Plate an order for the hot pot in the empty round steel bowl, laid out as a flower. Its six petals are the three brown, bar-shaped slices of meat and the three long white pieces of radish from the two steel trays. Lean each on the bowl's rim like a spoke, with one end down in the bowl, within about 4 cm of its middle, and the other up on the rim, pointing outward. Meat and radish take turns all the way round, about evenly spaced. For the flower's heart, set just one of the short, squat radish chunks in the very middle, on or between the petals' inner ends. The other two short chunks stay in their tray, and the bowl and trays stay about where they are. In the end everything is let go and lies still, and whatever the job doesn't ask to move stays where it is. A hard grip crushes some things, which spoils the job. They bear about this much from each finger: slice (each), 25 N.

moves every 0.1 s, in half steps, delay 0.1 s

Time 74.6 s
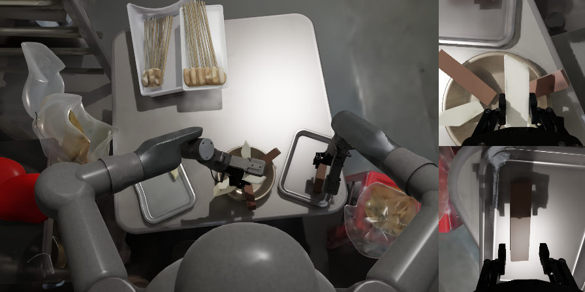C573 R583826330496599487403500524041e614712284 L521811318557581488475504403025e421722292

R502502496 L558516499496512492500
R502502496 L546514500498510494500
R502502496 L532508502500506496500
R502502496 L524510499498504496500
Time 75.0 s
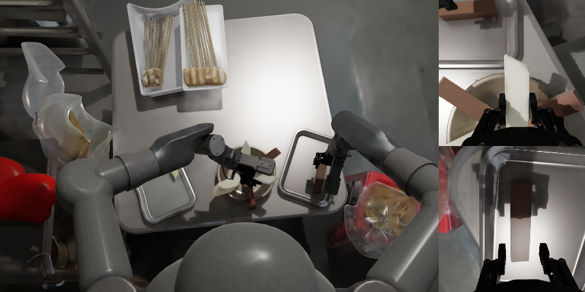C573 R583826330496599487403500524041e614712284 L532814319561577483468504405025e431726295

L522510499498506496500
L520510499498506496500
L518508499500506496500
L514506499
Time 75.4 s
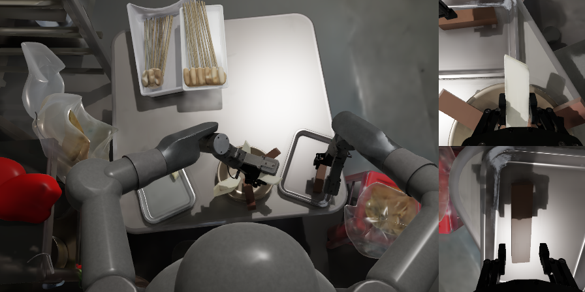C573 R583826330496599487403500524041e614712284 L535815319562576480465504406025e435728295

L514506499498504498500
L514506499
L514506499498502496500
L512502499
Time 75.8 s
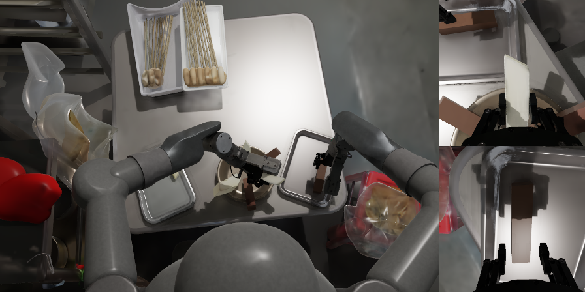C573 R583826330496599487403500524041e614712284 L538817320563574478463504407025e438730295

L506502498
L504498498
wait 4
R496524492 L504520502502502498500
R495548484 L504540506502500496500
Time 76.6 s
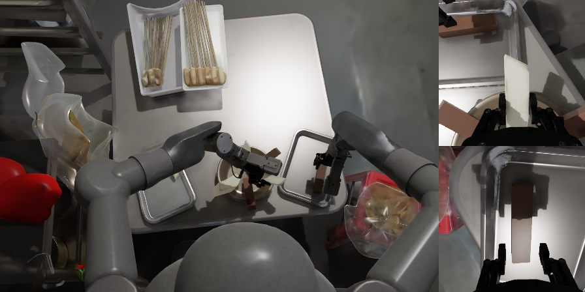C573 R583827330496599487403500524041e614712284 L539818320564573478462505408025e439732295

R493554482 L500556504
R495548486 L498556500
R496536492 L498544498
R498526496 L498534498
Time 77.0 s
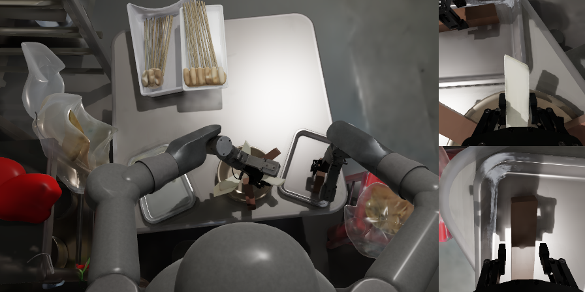C573 R582836327496599487403500524041e612717284 L539826320566572478462506408025e443736294

R498516500500502500494 L498524500
R498510502500502500494 L498516498
R496506502500500500488 L498508500500500502515
R496502502500500500488 L498506500500500502515
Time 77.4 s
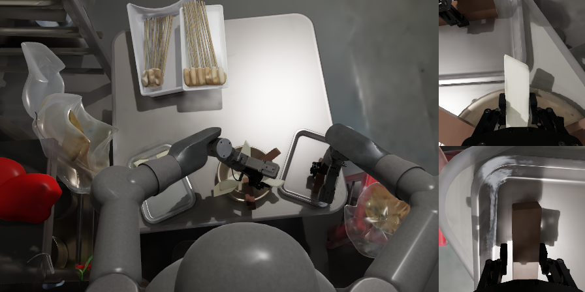C573 R583839326497599487403500525037e611719285 L539830320566572478463506407025e445739293

R498500502500500500488 L498504500500500502512
R498500502500500500488 L496504500
R498490502500500500488 L496494500e490504497
R498478504500500500488 L496482500e482498499
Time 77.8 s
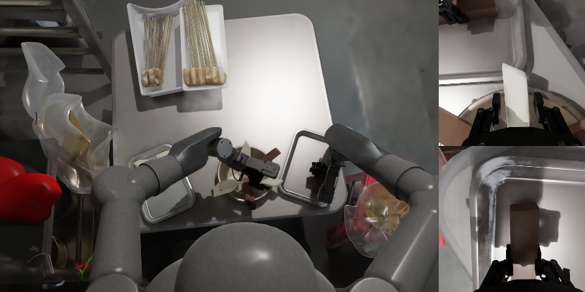C573 R582839326497599486403500525022e611719284 L539830320565573478462506408040e445738293

R498452504500506502489 L500454500500500500500
R500432504498512502494e529474481 L498436504504504504500
R495434510496520504494e525480483 L471436519506506508500
R487446511496526506494 L443452521507506510500
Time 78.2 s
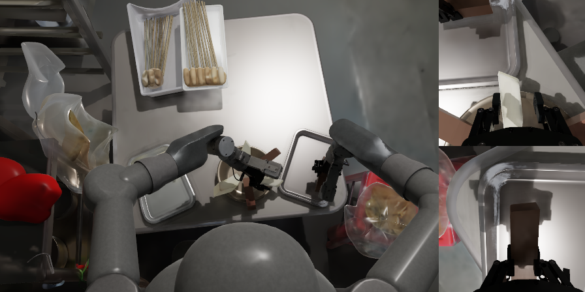C573 R582831325495599484405501531020e615715283 L539822319563574476460504408040e441735294

R489458509496524502504 L437468523507504510500
R484460509496522502500 L435476521505506510516
R473460511496522504500 L429480520505506510516
R469460510498522506500 L423482524507506510511
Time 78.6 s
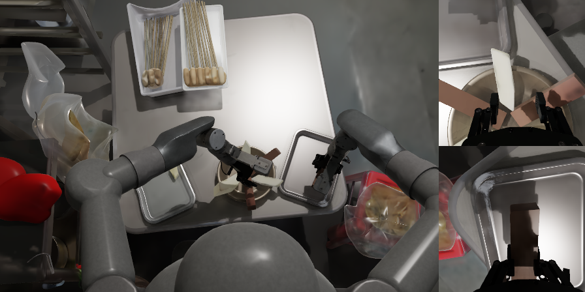C573 R580824326491598481411501545020e616713282 L529817320557579476456504410044e434728295

R480472509500514504500 L449486519506504506500
R476476509498516504500 L449488519504502508500e472490493
R466476508496522504500 L435490517505504510500e466490490
R459472512496522504500 L425490520506504508500
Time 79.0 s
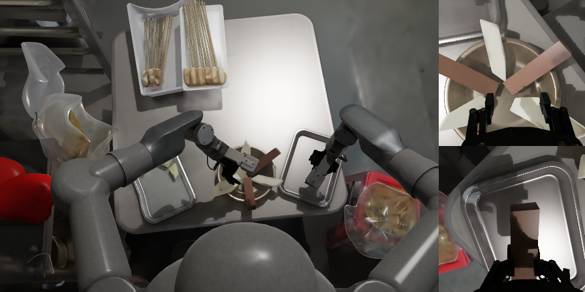C573 R575818327485597480419500559020e617711281 L515815323550583476452504412055e428724294

R470480508498512504500 L449492513504504506500
R467482510500514504500 L447494517506502506500
R460482508498520504500 L435494517506504508500
R451478509496522506500 L421494522505504510500
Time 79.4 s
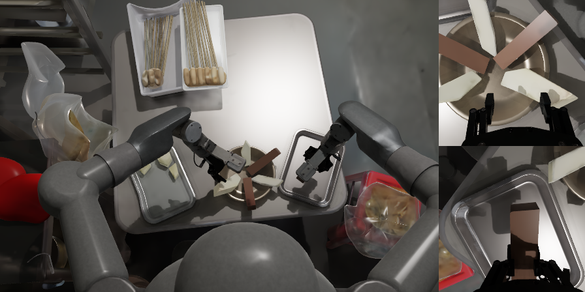C573 R570815328481596479427500568020e616711282 L506814325546585476449504414055e423722293

R466484508498514504500 L449494517506504506500
R468488508498514504500 L447496515506504506500
R458488506498520506500e491490510 L435496517506506508500
R450488507498522508500e489490509 L421498522505504510500
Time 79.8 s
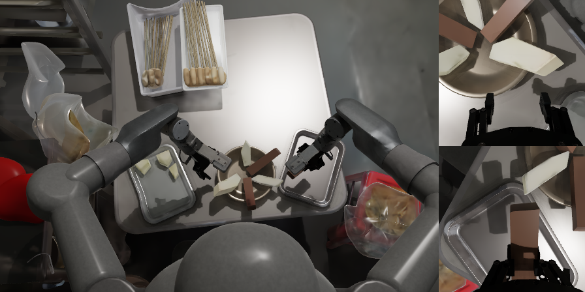C573 R561812329475595480439500579020e615710283 L492814327540589477445503416055e418719291

R470490506498512504500 L447496517506502508500
R470492506498514504500 L445498517506502508500
R460492508498520506500 L435500517506504508500
R450490507498522508500 L421502520507504510500
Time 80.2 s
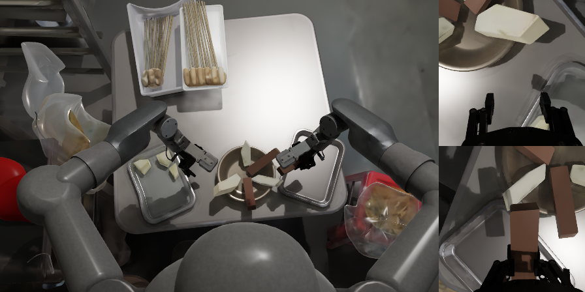C573 R556811330470594481448501585020e614710284 L482814329535591478443502418055e415717290

R464494504500514504500 L447498515506502506500
R464494504500514504500 L447500515506502506500
R456494506498520506500 L435504517506506508500
R448494505498522508500 L421504520507504510500
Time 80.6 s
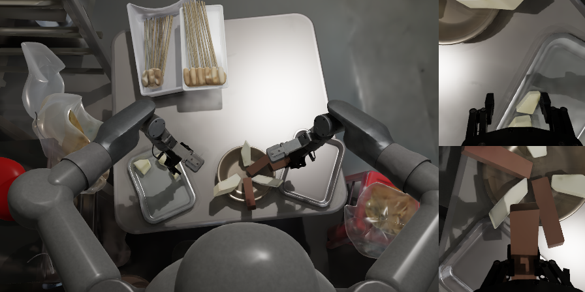C573 R547810331464592485462500593020e613711285 L469816331529594481439502421055e411715287

R464496504500512506500 L447500517506502506500
R466498502500512506500 L447504515506502506500
R458498506500520508500 L435508517508504508500e492484496
R448498503498522508500 L423510520508504508500e490484493
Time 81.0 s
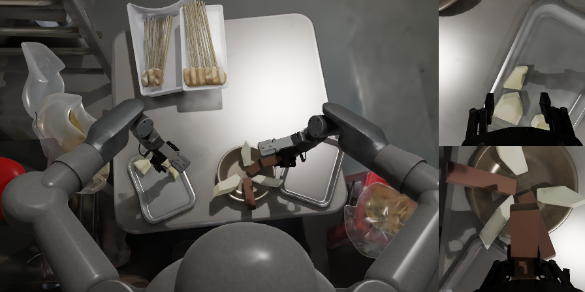C573 R540810332459590490475500597020e612712285 L457818333523596483436501423055e408714286

R464498502498514506500 L447502517506502506500
R464498502500514506500e498520496 L449508517506502506500
R458500506502520506500 L437514519508504508500
R450502503499524510500 L425520516508504508500
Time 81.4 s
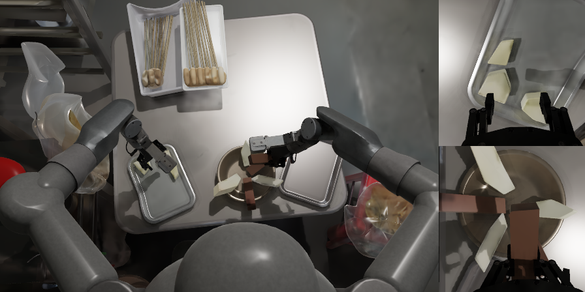C573 R533810333454589495488500599020e612716285 L445820336518597486434501425055e407713285

R466500502500514506500 L450514507504502504500
R456504502500520508500 L454520506504502506500
R435506509501532510500 L445528509508506508500
R424512502499534512500 L460522504504502506500
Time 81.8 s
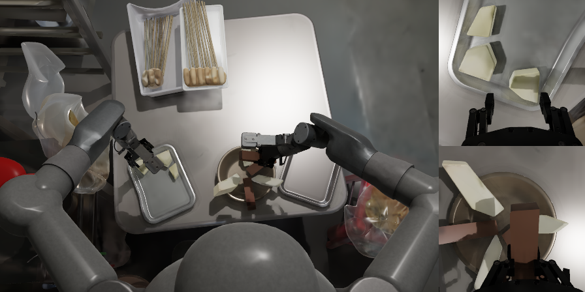C573 R525811335450586504506499600020e611720284 L434824338512599490431501428055e406713284

R426512500499532512500 L484508499
R452510500500520508500e488544491
R462510498502516508500e491542489
R462510504502518508500
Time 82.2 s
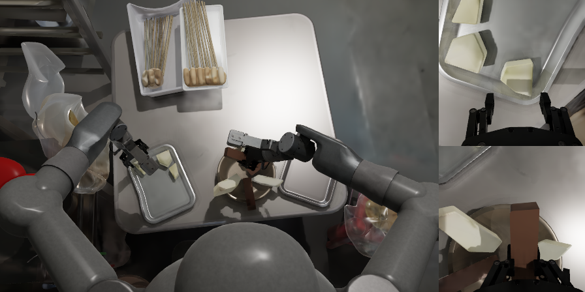C573 R514814336447583515525499597020e608728283 L431825338511599491431501428055e406714284

R460512498500516506500
R466508500502514506500
R478504499500508504500
R482502499500508504500
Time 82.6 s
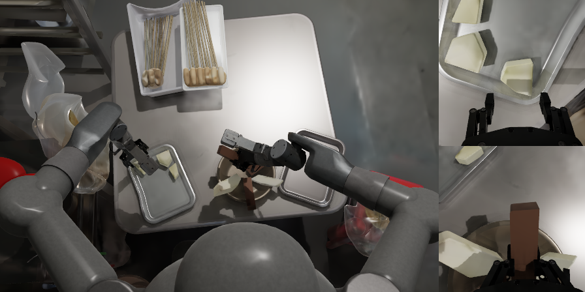C573 R508816337446581521536499593020e606734282 L431825339511599491431501428055e406714284

R482500505502510504500
R482504499502508504500
R482504499502508504500
R482502501500508504500
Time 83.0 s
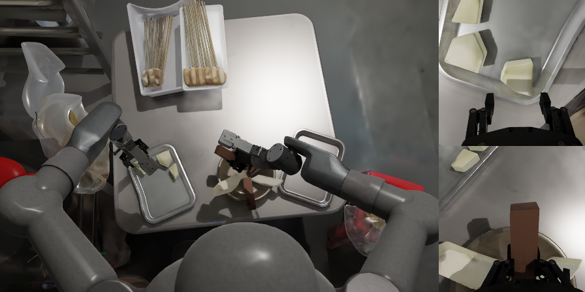C573 R506818337446580526542499591020e605737281 L431825339511599491431501428055e406714284

R482502501500508504500
R488500503502506504500e494518492
R494500502
R496498500
